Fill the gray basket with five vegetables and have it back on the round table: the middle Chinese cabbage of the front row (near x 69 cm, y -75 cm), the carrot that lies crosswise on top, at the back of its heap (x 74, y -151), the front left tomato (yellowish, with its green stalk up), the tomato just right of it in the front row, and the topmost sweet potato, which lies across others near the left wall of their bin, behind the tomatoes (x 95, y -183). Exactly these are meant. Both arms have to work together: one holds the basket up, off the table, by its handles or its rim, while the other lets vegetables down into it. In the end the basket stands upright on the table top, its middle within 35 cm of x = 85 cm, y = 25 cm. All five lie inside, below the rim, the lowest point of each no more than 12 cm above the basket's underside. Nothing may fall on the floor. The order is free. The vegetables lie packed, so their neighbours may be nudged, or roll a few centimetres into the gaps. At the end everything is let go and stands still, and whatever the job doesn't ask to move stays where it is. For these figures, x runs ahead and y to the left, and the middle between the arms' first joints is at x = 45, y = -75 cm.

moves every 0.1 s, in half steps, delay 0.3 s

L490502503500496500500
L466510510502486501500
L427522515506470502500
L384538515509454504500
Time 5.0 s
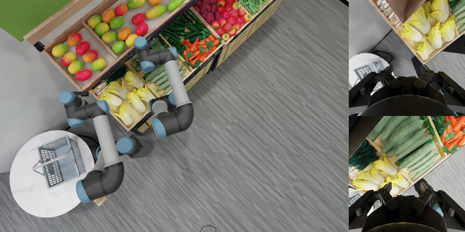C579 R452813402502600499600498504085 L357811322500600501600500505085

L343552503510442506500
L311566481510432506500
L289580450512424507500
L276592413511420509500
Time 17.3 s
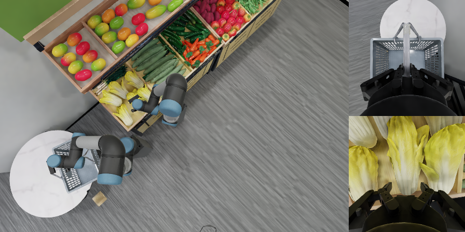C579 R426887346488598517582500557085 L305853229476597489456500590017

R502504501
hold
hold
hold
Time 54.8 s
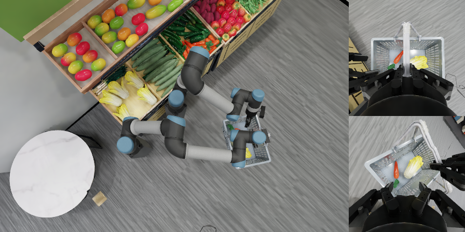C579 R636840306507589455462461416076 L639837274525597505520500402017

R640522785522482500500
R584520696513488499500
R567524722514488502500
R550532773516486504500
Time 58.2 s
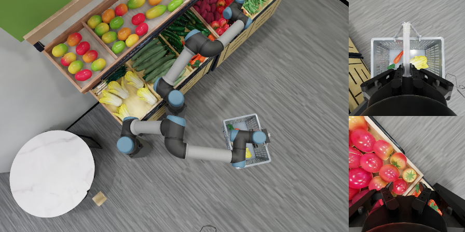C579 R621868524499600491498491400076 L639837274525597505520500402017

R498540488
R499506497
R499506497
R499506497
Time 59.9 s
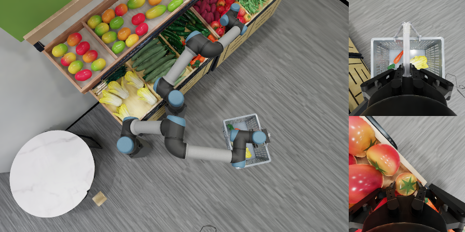C579 R621891518500598478498478403057 L639837274525597505520500402017

R499382491
R499348487500500500460
R501390492503500499460
R505456498503500499460
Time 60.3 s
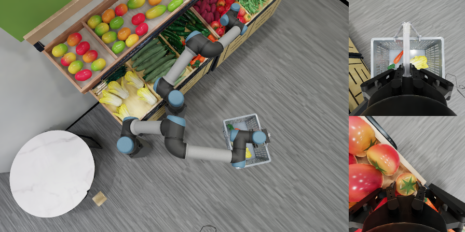C579 R621888517499597478498478403056 L639837274525597505520500402017

R506486500
R506486500
R504488500
R506488500
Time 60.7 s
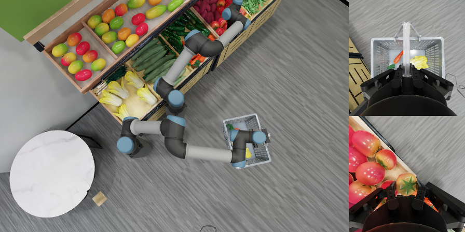C579 R620873516499597477499477403056 L639837274525597505520500402017

R504490500
R504492500
R500496500
hold
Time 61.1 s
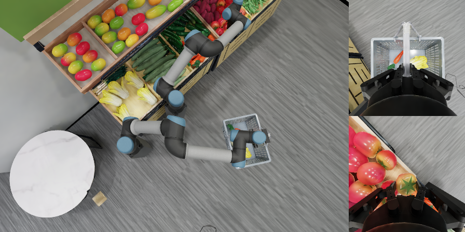C579 R621872516499598478499478402056 L639837274525597505520500402017

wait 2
R513496488501504498490
R552488452500512494490
R605478396498524488490
R655466332495538481490
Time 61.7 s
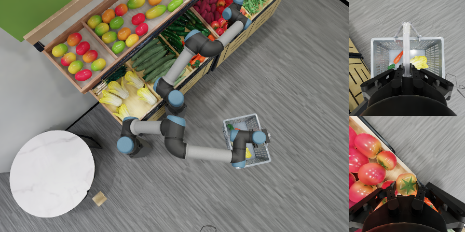C579 R621872516500598478498478402056 L639837274525597505520500402017

R685456271493548475490
R624468335494534482490
R623464300495540481490
R629454239493550475490
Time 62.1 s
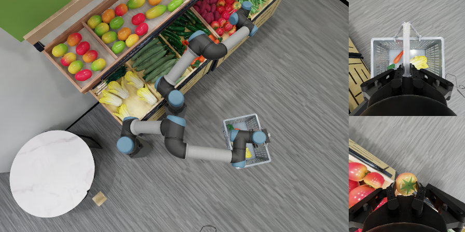C579 R641867495504597476480478405056 L639837274525597505520500402017

R612462265492546477490
R589458240490548477490
R568454193487556473490
R554458226488550478490
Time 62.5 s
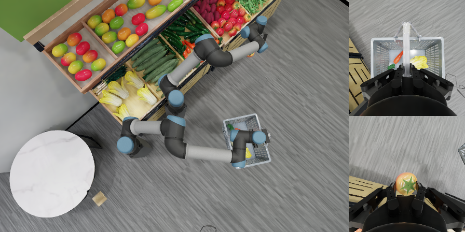C579 R665860454510595471451479415056 L639837274525597505520500402017

R521458223486552477490
R488456197484558476490
R483464229487550479490
R455462250484548481490
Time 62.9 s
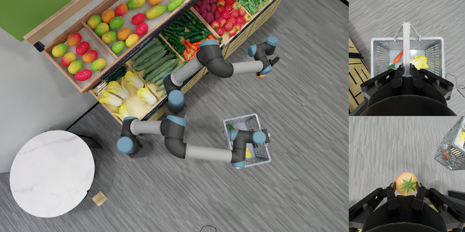C579 R677852407513591461426482435056 L639837274525597505520500402017

R427464247482552480490
R430468277483546482490
R418472311485540483490
R405476325485540485490
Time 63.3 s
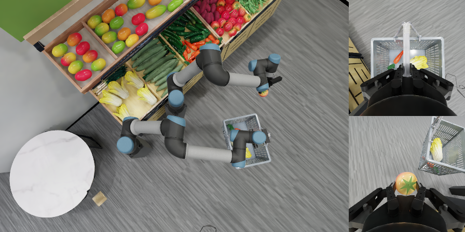C579 R672846359510585449408489464057 L639837274525597505520500402017

R375472293482550482490
R398478354486538488490
R432488414490522492490
R468494461496510498490
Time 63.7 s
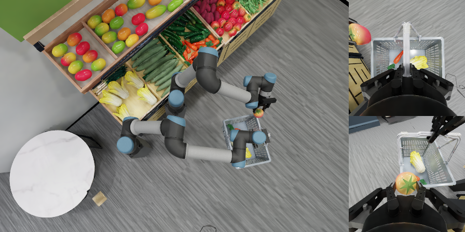C579 R655840320503579438400498493057 L639837274525597505520500402017

R491500490
hold
hold
hold
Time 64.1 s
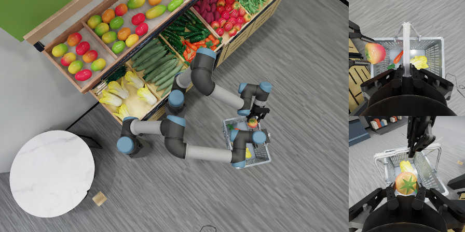C579 R644838305497575434400502506057 L639837274525597505520500402017

R495540487505506504490
R472636458522522515490
R433748431542542530490
R441696448533534524490
R419708456537542526490
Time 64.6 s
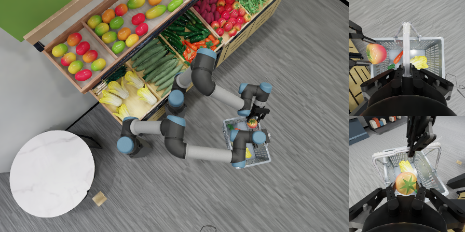C579 R643842303494577436400500509057 L639837274525597505520500402017

R406698470537544526490
R396704475539548527490
R447594493519524512490
R486524498505508504490
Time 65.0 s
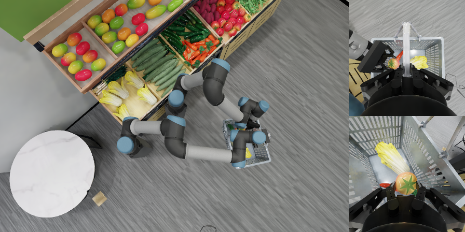C579 R631879294468586459407480530057 L639837274525597505520500402017

hold
hold
hold
hold
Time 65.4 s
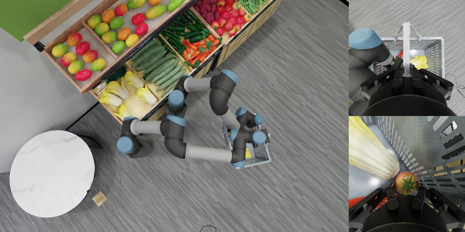C579 R621898292456587476415468541057 L639837274525597505520500402017

R500502500500500500528
R500500500500500500528
R500500500500500500528
R499500502500500500522
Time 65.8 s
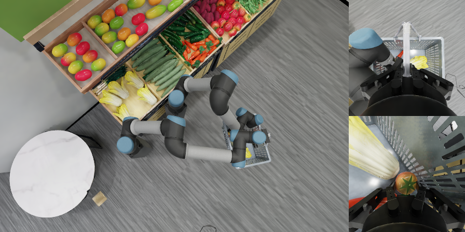C579 R621898292456586476415468542057 L639837274525597505520500402017

R500500500500500500510
hold
hold
R519468501493490495500
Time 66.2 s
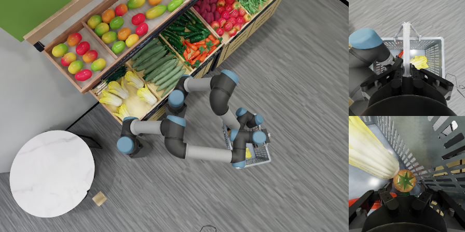C579 R621898292456586476415468542085 L639837274525597505520500402017

R565386511478470485500
R610278532458448470500
R625200560446438463500
R578290547463458474500
R552310554468466478500
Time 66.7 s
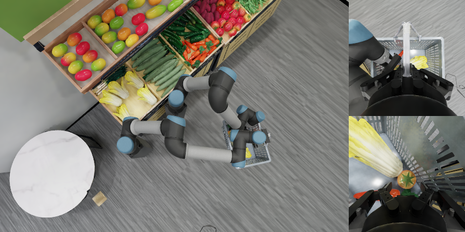C579 R631881293468586460407479531085 L639837274525597505520500402017

R528364542477478482500
R522384537482482486500
R504468510495496496500
hold
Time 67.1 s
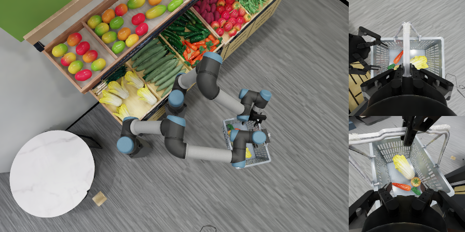C579 R643842303495577436400500508085 L639837274525597505520500402017

hold
hold
hold
R511502515501498498500
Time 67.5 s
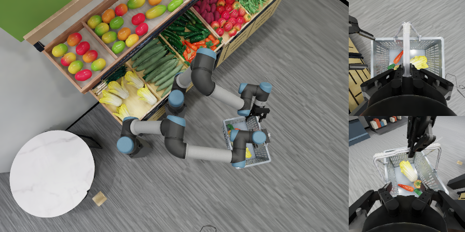C579 R644838304497575434400502507085 L639837274525597505520500402017

R540514560506490492500
R583530625511480483500
R616548701519468475500
R632560773527460472500
R587542698520470482500
R578546737524466479500
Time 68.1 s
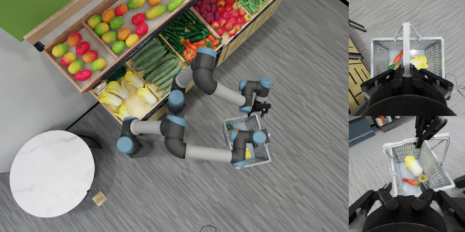C579 R656842323511579439401511497085 L639837274525597505520500402017

R567554806531458478500
R555548776527464481500
R521548801530460484500
R484554850537454485500
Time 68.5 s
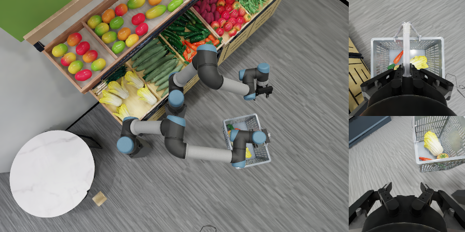C579 R672852370535584458407527476085 L639837274525597505520500402017

R482548813533458488500
R442544809533458492500
R400544829535454493500
R407540790531460493500
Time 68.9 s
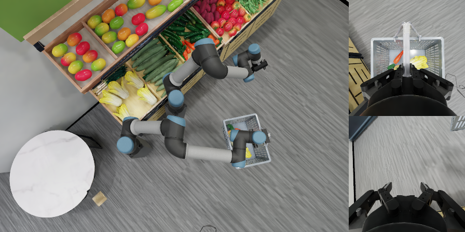C579 R674859422549585484417541462085 L639837274525597505520500402017

R382536756529462499500
R360534747528462501500
R373530716525466502500
R382524666521472502500
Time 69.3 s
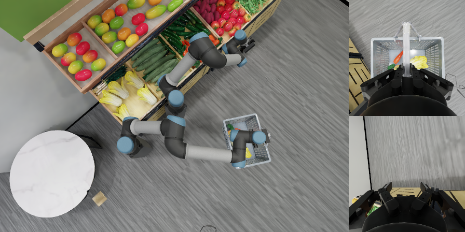C579 R659866475553583514430553451085 L639837274525597505520500402017

R394520632516478502500
R392520631516478502500
R449510557506490502500
R488504514
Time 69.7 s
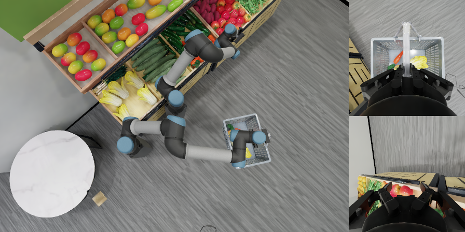C579 R637871509548580536440559447085 L639837274525597505520500402017

hold
hold
hold
hold
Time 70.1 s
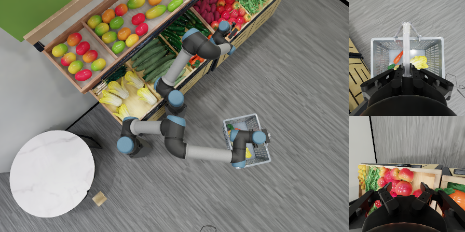C579 R627873521544579542443561445085 L639837274525597505520500402017

R515524515
R548576546
R573628571
R565624563
R533572531
R510522506
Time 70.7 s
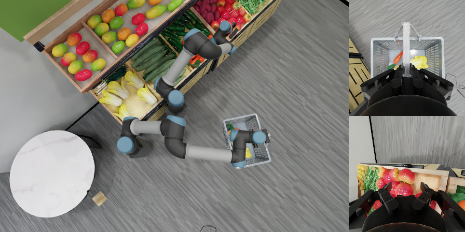C579 R632880526544579542443561445085 L639837274525597505520500402017

hold
hold
hold
hold
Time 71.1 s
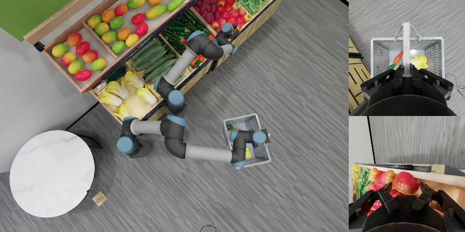C579 R638892532544579542443561445085 L639837274525597505520500402017

R501500498500500500460
R501500498500500500460
R501500498500500500460
R501500498500500500460
R501500498500500500460
R501502498500500500460
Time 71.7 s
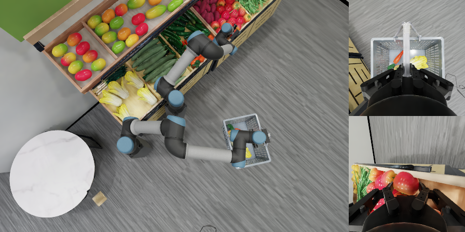C579 R638892532544579543443561445069 L639837274525597505520500402017

R495462491
R481388479
R473358472
R482402482
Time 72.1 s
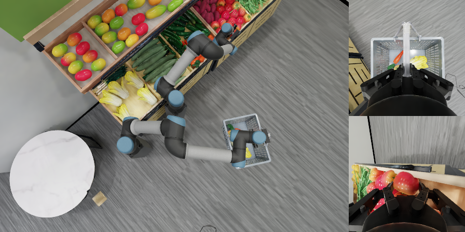C579 R638892532544579543443561445068 L639837274525597505520500402017

R493466495
R500494500
R500494500
R500494500
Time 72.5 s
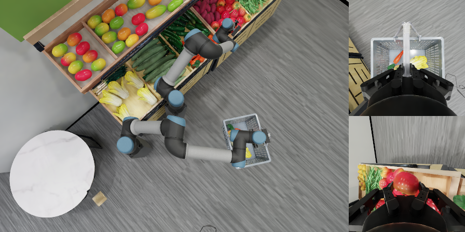C579 R635874528544579542443561445068 L639837274525597505520500402017

R501494503
R501494503
R501496503
hold
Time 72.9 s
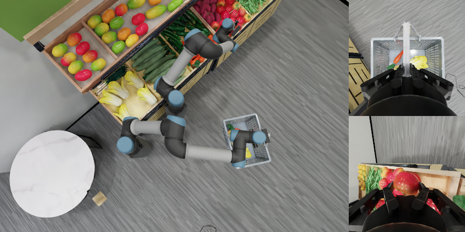C579 R635874528544579542443561445068 L639837274525597505520500402017

hold
R512494487500502500490
R544484447496506498490
R591470384491512496490
R633458313485518494490
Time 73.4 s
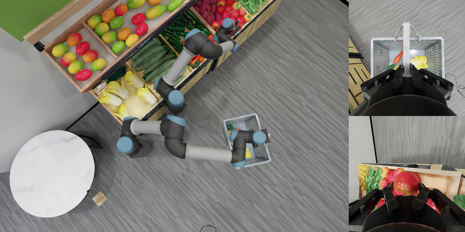C579 R635874528544579542443561445068 L639837274525597505520500402017

R658448247483524493490
R605464318489518495490
R601460284486520497490
R602452226479526498490
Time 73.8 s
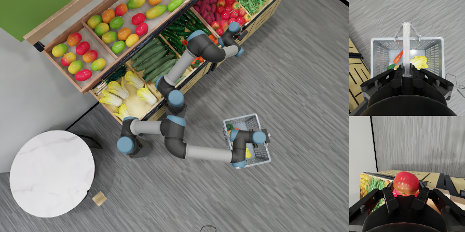C579 R656867499551580532440559447068 L639837274525597505520500402017

R588458253482522497490
R564458234481524499490
R541456188480528502490
R535462220481526503490
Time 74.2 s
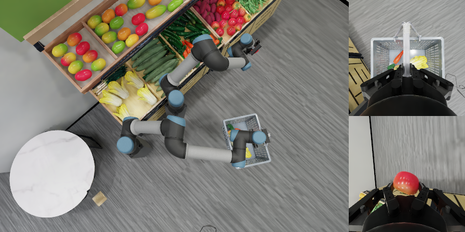C579 R674858454556582515433555450068 L639837274525597505520500402017

R502464222481524505490
R469466197478526506490
R468470232480524507490
R441476253482524508490
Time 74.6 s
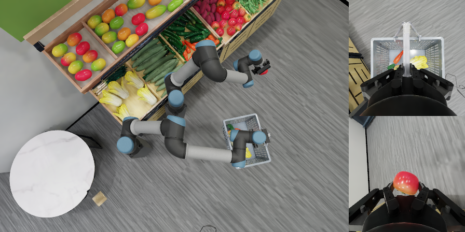C579 R680852413556583500427550454068 L639837274525597505520500402017

R412480250483526510490
R421482277485524509490
R407486310487522510490
R390490321488520513490
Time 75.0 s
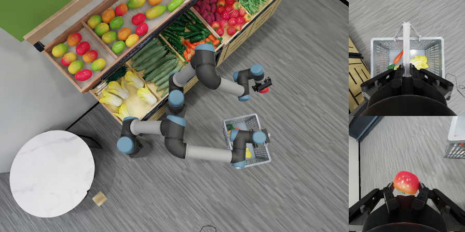C579 R670846357550584479417540462068 L639837274525597505520500402017

R352490281485526515490
R369494334489522515490
R396500384493518512490
R433502431496510509490
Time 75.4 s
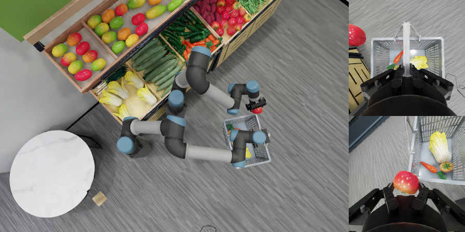C579 R650843321540585466409531471068 L639837274525597505520500402017

R469504470
R490504492
R497504501
R497504501
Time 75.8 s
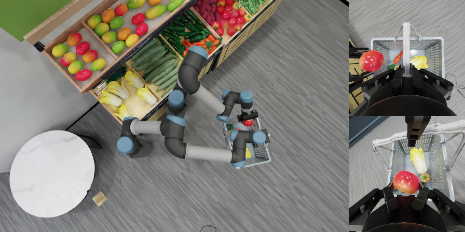C579 R636843306532586460406525477068 L639837274525597505520500402017

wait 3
R507518499505502498490
R524562495519506495490
R544622492539512490490
R558672491555518486490
R557696493565524484490
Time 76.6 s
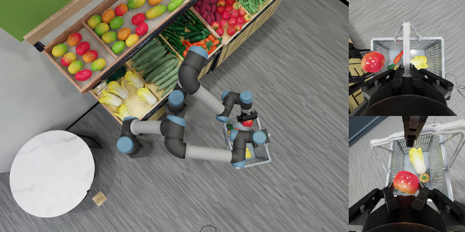C579 R636845306532586461406526479068 L639837274525597505520500402017

R547698496568528482490
R534678501564528485490
R520640504553524487490
R511588505536516491490
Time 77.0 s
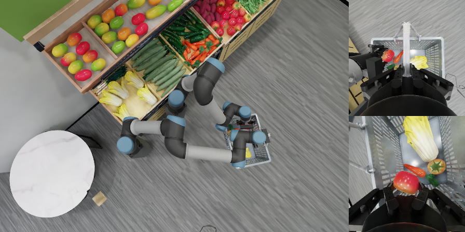C579 R645875305537592488407537501068 L639837274525597505520500402017

R506538500518508494490
R503510499
hold
hold
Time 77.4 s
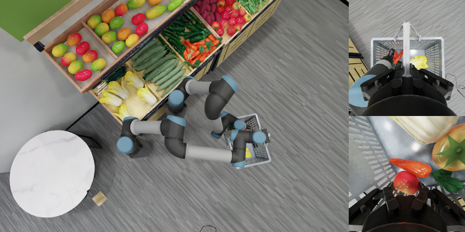C579 R649899306543589511412540525068 L639837274525597505520500402017

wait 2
R503500499500500500518
R503500499500500500518
R500500500500500500518
R500500500500500500511
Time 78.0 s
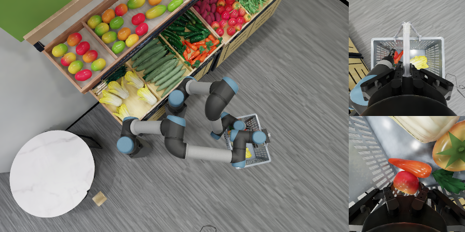C579 R649899305544589511412540526068 L639837274525597505520500402017

hold
hold
hold
hold
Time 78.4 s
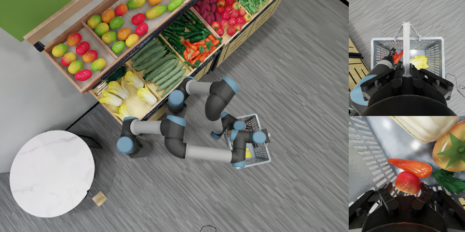C579 R649899305544589511412540526085 L639837274525597505520500402017

R500486500493496501500
R496450498479490504500
R489398495459482509500
R478348495443476513500
R466314499433472516500
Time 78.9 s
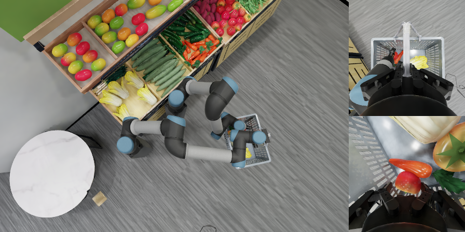C579 R649896305543590508411540522085 L639837274525597505520500402017

R453298504430474517500
R444304510436476515500
R443334511447482513500
R459390511467488508500
